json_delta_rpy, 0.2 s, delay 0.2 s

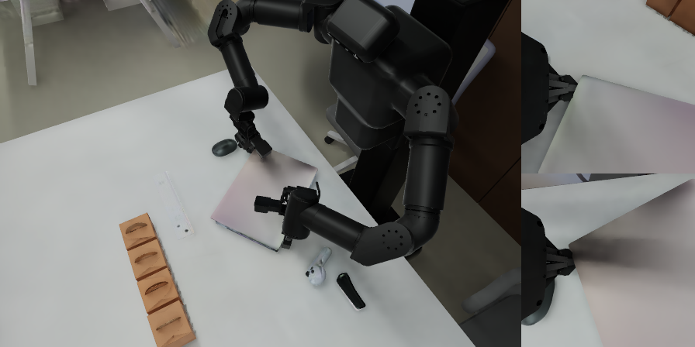R 257 -247 24, -18 -14 -97, 97 15 -20, 0. L 330 164 19, 25 18 -95, -58 -75 -30, 0. Camera 634 575 1100, -27 -53 -81, -89 45 0

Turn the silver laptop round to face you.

{"right": {"position": {"x": -14.3, "y": 5.1, "z": 1.1}, "rotation": {"roll": -0.4, "pitch": 2.0, "yaw": -1.5}}, "left": {"position": {"x": 12.4, "y": -4.5, "z": 0.6}, "rotation": {"roll": 1.3, "pitch": -2.8, "yaw": -3.2}}}
